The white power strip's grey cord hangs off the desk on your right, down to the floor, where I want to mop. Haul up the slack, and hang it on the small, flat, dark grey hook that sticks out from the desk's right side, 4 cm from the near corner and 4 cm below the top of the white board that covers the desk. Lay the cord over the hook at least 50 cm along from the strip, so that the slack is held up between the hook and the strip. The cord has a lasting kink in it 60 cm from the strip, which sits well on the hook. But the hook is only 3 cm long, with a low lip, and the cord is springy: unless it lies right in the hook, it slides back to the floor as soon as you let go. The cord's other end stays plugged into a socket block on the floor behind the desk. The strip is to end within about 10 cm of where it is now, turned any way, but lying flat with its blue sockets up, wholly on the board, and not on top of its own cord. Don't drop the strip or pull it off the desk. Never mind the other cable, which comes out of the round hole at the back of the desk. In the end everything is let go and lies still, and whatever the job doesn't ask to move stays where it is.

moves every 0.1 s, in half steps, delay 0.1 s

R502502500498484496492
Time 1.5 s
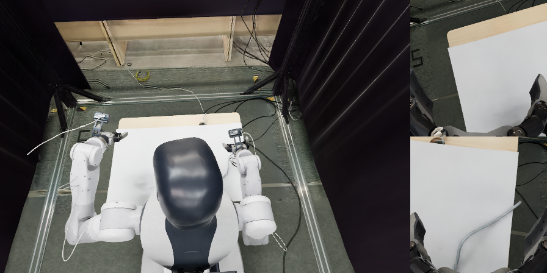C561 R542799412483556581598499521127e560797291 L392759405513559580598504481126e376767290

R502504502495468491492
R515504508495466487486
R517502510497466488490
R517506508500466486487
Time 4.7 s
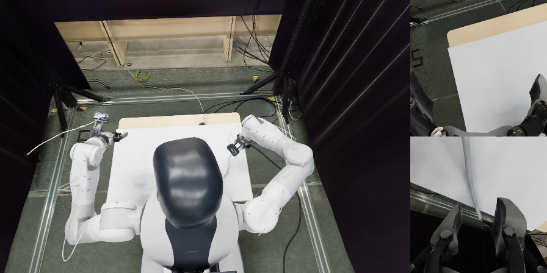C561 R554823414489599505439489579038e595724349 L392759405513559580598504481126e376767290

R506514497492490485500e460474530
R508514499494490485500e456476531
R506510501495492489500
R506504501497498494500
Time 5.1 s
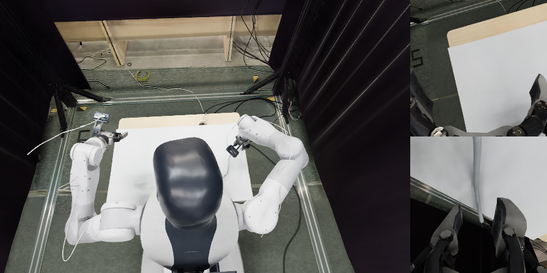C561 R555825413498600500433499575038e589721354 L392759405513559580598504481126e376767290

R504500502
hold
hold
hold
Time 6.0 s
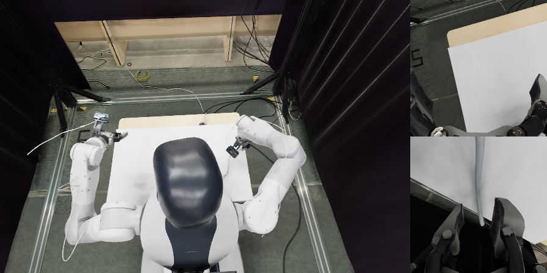C561 R555828414499600499433501574033e586721356 L392759405513559580598504481126e376767290

R508510503
R506510503
R500514500
R500512498e477484511
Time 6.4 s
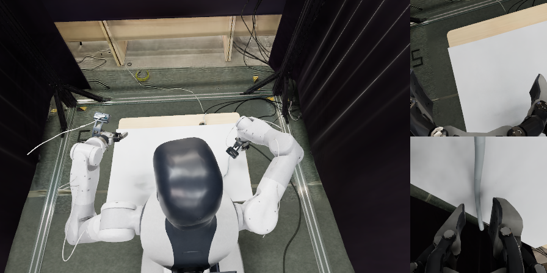C561 R555830414500600499432501573030e582718358 L392759405513559580598504481126e376767290

R500512500e470480513
R507508505
R506512503
R500516500
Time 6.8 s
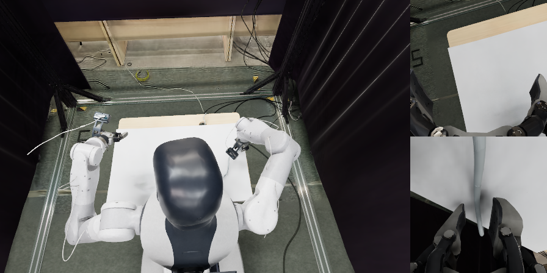C561 R555832414500600499432501573029e579717359 L392759405513559580598504481126e376767290

R500500500
R500500500
hold
hold
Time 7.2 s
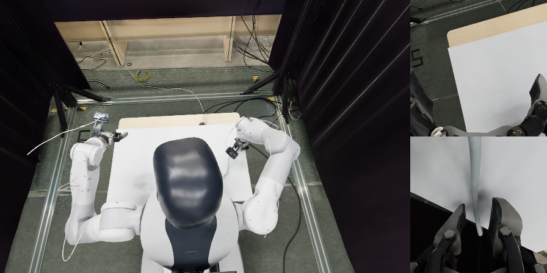C561 R555832414500600499432501574029e578717360 L392759405513559580598504481126e376767290

R502500500500500500472
R502500500500500500472
R502500500500500500484
R500500500
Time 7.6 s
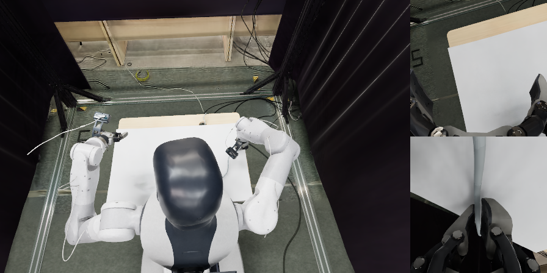C561 R555832414500600499432501573006e578717360 L392759405513559580598504481126e376767290

hold
hold
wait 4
R515488490504516502496
R531476479506532503496
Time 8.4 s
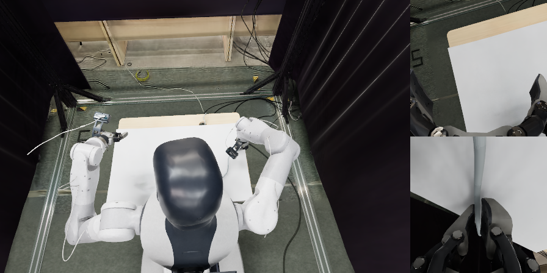C561 R556832414500600499434500575006e580717359 L392759405513559580598504481126e376767290

R535470472506536505496
R529470473507534507496e542464465
R527478471504534504496e527466473
R532484467498534500496
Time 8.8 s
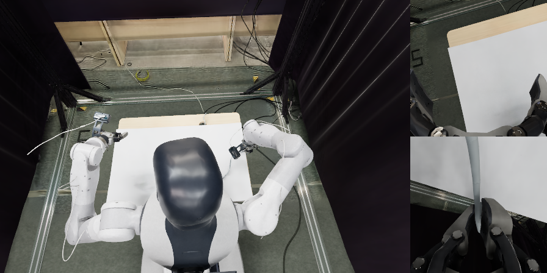C561 R563828409497600504456496589006e589713352 L392759405513559580598504481126e376767290

R528494467494536501496
R524498468492536501496
R526500467492536501496
R524500465492534501496
